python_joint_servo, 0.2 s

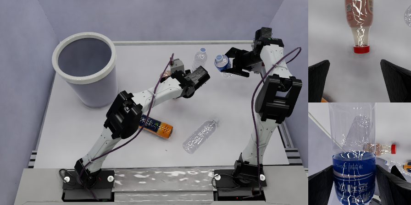R joints -11 122 109 -60 -28 86, 482 -290 161, 34 39 -85, -94 12 -32, 65. L joints -54 134 120 -57 -42 -65, 377 -57 110, 68 19 -71, 30 -95 4, 86. Camera -168 46 964, 49 -1 -87, -1 -100 0
right.servo_j([-0.199, 2.122, 1.903, -1.053, -0.494, 1.494])
right.gripper.move(0.065)
left.servo_j([-0.947, 2.345, 2.098, -0.989, -0.726, -1.133])
left.gripper.move(0.086)

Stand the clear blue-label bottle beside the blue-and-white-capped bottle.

right.servo_j([-0.232, 2.192, 1.940, -1.000, -0.681, 1.629])
right.gripper.move(0.050)
left.servo_j([-0.973, 2.402, 2.155, -1.042, -0.841, -1.186])
